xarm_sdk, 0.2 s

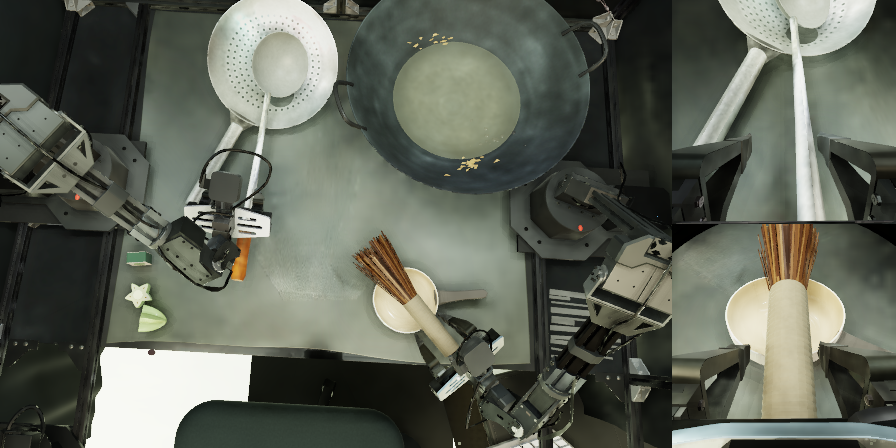R -253 -207 51, 66 60 -44, 67 -74 0, 53. L -17 168 68, 79 -4 -61, -7 -100 -2, 53. Camera -284 -27 1012, 22 1 -98, 6 -100 1
right.set_servo_cartesian([-252.5, -207.5, 50.8, -179.7, -63.6, 42.2])
right.set_gripper_position(830)
left.set_servo_cartesian([-17.5, 168.2, 67.9, -177.9, -52.4, -5.8])
left.set_gripper_position(830)

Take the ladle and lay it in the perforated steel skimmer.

right.set_servo_cartesian([-246.8, -208.5, 48.6, -181.5, -63.8, 43.4])
right.set_gripper_position(849)
left.set_servo_cartesian([-16.6, 175.3, 64.0, -176.8, -51.6, -5.7])
left.set_gripper_position(850)
